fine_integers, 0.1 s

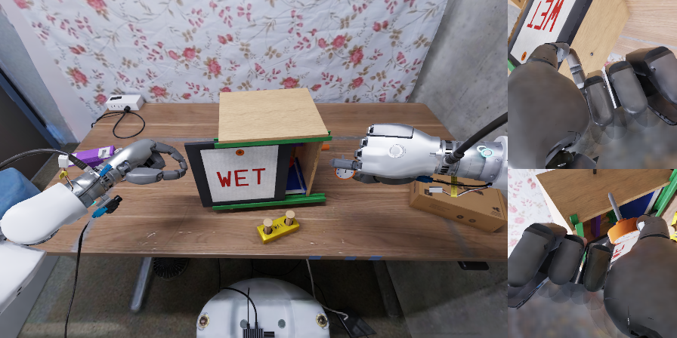R 381 -167 237, 68 11 -72, -29 -87 -41, 39, tips -60 -140 229, -60 -192 232, -20 -142 134, -1 -145 130, 17 -145 120. L 418 192 201, 5 -77 -64, 100 8 -2, 0, tips -67 163 209, -69 170 211, -35 150 115, -16 152 116, 7 157 113. Camera 42 28 609, 68 1 -74, 0 -100 -1
38109,-16674,23654,-26033,6174,-9894,3852,-6035,-14049,22937,-5991,-19206,23192,-2048,-14154,13356,-92,-14513,13019,1726,-14549,11953,41801,19196,20127,16151,17658,-7763,0,-6660,16305,20913,-6941,17008,21136,-3535,14956,11506,-1565,15153,11570,740,15706,11306

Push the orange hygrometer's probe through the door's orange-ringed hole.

37114,-14639,23894,-25763,4205,-10777,0,-6037,-14039,22939,-5988,-19198,23191,-2048,-14155,13356,-93,-14513,13019,1725,-14550,11953,42173,18460,20424,16158,17673,-7605,0,-6659,16304,20914,-6938,17003,21134,-3536,14959,11502,-1565,15153,11570,740,15707,11305
